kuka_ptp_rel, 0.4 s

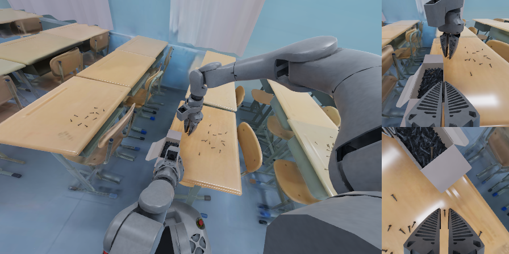R joints 47 -38 -127 -83 18 -11 58, 546 -211 17, 0 0 -100, 89 46 0, 21. L joints 82 1 44 -138 16 58 10, 380 -104 56, 73 -34 -60, -43 -90 0, 2. Base. Head -18 47. Camera 54 8 613, 63 -29 -72, -25 -95 16

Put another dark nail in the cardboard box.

R: PTP_REL {A1 0.46, A2 0.30, A3 -1.08, A4 -0.21, A5 0.56, A6 0.16, A7 -0.93}
R: GRIP(15.9)
L: GRIP(0.0)
